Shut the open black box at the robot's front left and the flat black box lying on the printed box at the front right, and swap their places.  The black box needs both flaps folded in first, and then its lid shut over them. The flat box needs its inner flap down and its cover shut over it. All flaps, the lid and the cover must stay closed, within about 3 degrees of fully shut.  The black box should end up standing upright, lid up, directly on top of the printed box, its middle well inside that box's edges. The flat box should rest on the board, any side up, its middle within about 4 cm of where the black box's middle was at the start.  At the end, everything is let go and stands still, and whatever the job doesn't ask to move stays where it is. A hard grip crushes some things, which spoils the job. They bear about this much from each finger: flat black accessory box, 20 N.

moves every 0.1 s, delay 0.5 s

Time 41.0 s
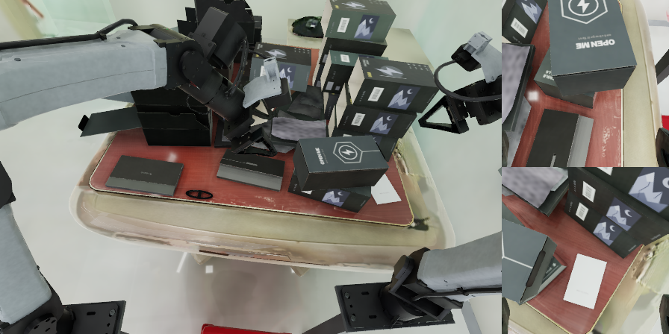C552 R592580350472582550588501548098 L514594348572569501500502400097

hold
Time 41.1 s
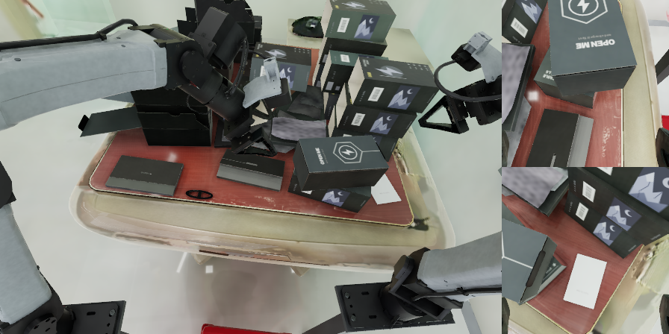C552 R592580350472582550588501548098 L514594348572569501500502400097

done
